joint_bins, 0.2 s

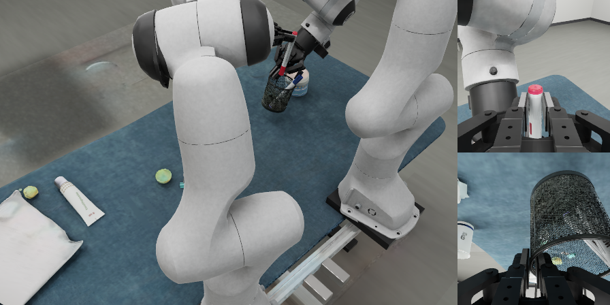R joints -18 7 -12 -139 54 116 -15, 434 -329 163, 18 71 -68, -98 17 -8, 7. L joints -20 24 -20 -104 -72 113 77, 397 -317 319, -47 -82 -33, -87 50 0, 14. Camera -274 504 963, 51 -45 -74, -66 -75 0

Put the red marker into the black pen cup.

128 128 128 128 128 128 128 0 129 130 128 128 128 128 130 0
